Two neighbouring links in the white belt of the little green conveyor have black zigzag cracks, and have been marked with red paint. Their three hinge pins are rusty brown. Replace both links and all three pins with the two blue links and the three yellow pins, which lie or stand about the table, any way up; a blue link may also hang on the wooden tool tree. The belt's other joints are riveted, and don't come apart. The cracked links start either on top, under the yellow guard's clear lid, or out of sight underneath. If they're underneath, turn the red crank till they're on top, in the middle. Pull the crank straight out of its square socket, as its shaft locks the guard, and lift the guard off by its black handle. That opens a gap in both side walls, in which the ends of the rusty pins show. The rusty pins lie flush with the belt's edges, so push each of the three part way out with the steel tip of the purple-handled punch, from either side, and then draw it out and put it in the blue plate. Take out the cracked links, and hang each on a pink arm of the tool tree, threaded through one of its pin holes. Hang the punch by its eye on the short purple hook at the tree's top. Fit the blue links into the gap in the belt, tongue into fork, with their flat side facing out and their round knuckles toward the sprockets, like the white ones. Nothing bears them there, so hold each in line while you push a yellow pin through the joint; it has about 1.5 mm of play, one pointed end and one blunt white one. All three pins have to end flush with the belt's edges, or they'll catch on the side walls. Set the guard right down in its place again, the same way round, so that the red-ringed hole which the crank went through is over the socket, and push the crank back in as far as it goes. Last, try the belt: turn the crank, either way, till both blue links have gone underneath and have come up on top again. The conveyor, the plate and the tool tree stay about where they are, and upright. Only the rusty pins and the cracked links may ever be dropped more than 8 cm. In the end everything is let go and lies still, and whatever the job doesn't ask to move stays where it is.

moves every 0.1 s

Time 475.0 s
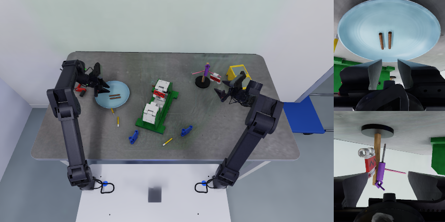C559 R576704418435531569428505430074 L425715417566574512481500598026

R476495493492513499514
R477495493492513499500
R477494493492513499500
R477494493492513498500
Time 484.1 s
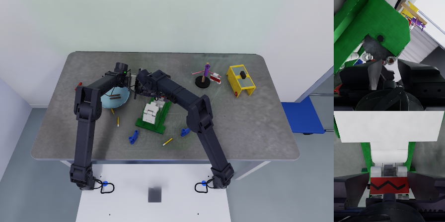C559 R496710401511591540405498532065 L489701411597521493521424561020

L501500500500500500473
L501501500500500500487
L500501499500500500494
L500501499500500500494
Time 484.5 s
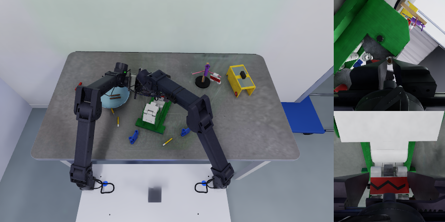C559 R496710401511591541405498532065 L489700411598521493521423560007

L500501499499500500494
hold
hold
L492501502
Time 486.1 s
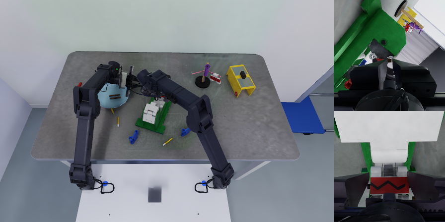C559 R496710401511591540405498532065 L477701415597523493522424561007

L498498500
L499498500
L500498500
L499498500
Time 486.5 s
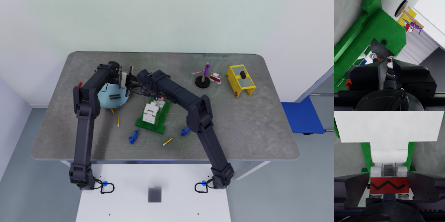C559 R496710401511591540405498532065 L477701415597522493522424561007

L500498500
hold
hold
hold
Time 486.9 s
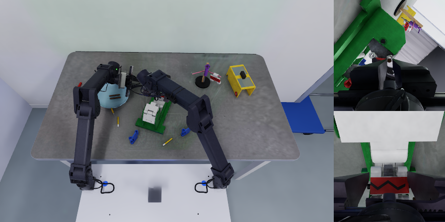C559 R496710401511591540405498532065 L477701414597521493521424561007

hold
L488502502497496503494
L478505504492492506494
L471506506490490509494
L470505507490489509494
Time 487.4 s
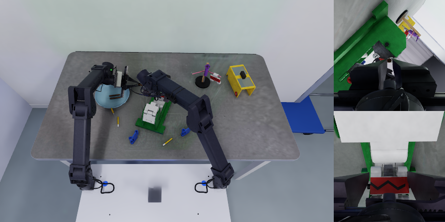C559 R496710401511591540405498532065 L468703416597526500519432570007

L472507504490490509494
L472507505490490509494
L471506504489489510494
L471506503489489510494
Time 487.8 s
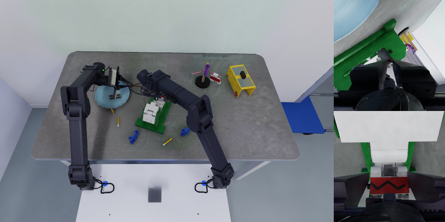C559 R496710401511591540405498532065 L457705417593536508515444581007

L471507504489489509494
L471508504489490509494
L471507503488490509494
L471507503488490509494
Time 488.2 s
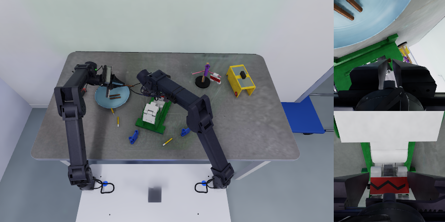C559 R496710401511591540405498532065 L446707419587546514508457590007

L471508502488489509494
L471509503488489509494
R499498496 L470508503489489509494
R498497491 L470508503489490509494
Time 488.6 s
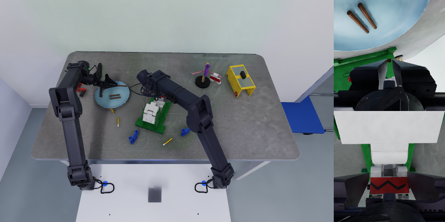C559 R495710400511591540405498532065 L435710420580557519499470595007

R497494487 L471512502488490509494
R497491486 L473514501488490509494
R499480491502501501490 L479518501491492507494
R503472496504502501490 L485519501494495505494
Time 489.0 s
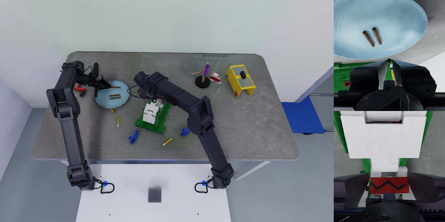C559 R492706396508591541405495530065 L426715421573565520490482598007

R508471500504503501490 L490518501496497504494
R509482501503503499490 L494510501498498503494
R509487500502502498490 L497508501
R508486500502502498490 L498510501
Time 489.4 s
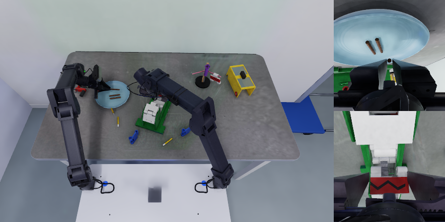C559 R492700395506590543405492530065 L425719421572567519488485598007

R508484501503502499490 L498510501
R508485501503503499490 L498509501
R508488501502503498490 L498508500
R508489501502502498490 L499507500
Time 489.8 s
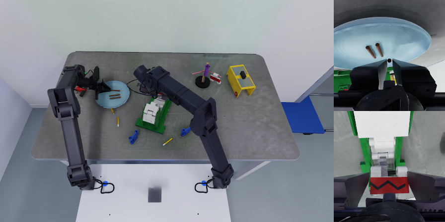C559 R492695395504589545405489530065 L424722421572567519488485598007

R509490501502502498490 L498507501
R509490501502502498490 L498508501
R509491501502503498490 L499506500
R509493502502503498490 L499503500
